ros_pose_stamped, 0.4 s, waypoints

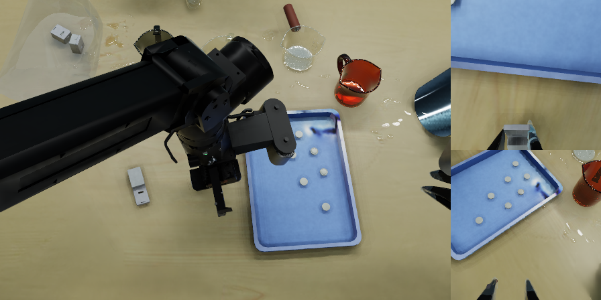R 216 -266 118, 39 57 -73, 82 -57 0, 20. L 263 -3 37, 0 -16 -99, -98 -19 3, 17. Camera 2 12 711, 40 -4 -92, 0 -100 4
right_pose: {position: {x: 0.2164, y: -0.2658, z: 0.1179}, orientation: {x: -0.824, y: -0.428, z: -0.328, w: 0.173}}
right_gripper: {position: 0.0196}
left_pose: {position: {x: 0.2625, y: -0.0034, z: 0.0370}, orientation: {x: 0.770, y: -0.633, z: 0.053, w: 0.062}}
left_gripper: {position: 0.0173}

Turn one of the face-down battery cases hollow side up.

right_pose: {position: {x: 0.2164, y: -0.2656, z: 0.1174}, orientation: {x: -0.822, y: -0.431, z: -0.328, w: 0.176}}
right_gripper: {position: 0.0200}
left_pose: {position: {x: 0.2686, y: -0.0098, z: 0.0541}, orientation: {x: 0.813, y: -0.539, z: 0.183, w: 0.125}}
left_gripper: {position: 0.0026}
